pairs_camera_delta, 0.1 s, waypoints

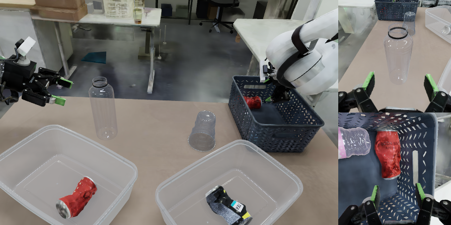R 375 -81 899, -20 29 94, 1 -96 29, 65. L -300 -57 707, 88 31 35, 10 61 -79, 83. Camera 573, 6 -79 -61

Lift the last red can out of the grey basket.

R: position x=-4 y=+27 z=+36 rotation rx=+1.2 ry=+0.4 rz=+0.4 grip=-1 | L: position x=+0 y=+0 z=+0 rotation rx=-0.5 ry=-0.3 rz=-0.2 grip=+1
